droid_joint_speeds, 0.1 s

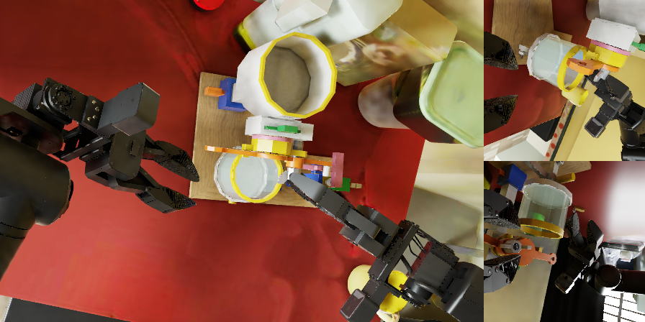R joints 124 -125 -101 -98 46 -24 -15, 455 1 188, 29 94 -17, -12 21 97, 36. L joints -16 31 -10 -91 11 34 -90, 399 118 108, -13 -93 -35, -92 -2 40, 35. Camera 366 336 868, 12 -35 -93, 28 -89 37

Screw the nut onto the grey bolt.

[-0.19, 0.13, -0.02, -0.44, 0.05, 0.16, 0.79, 0.34, 0.00, 0.00, 0.00, 0.00, 0.00, 0.00, 0.00, 0.62]
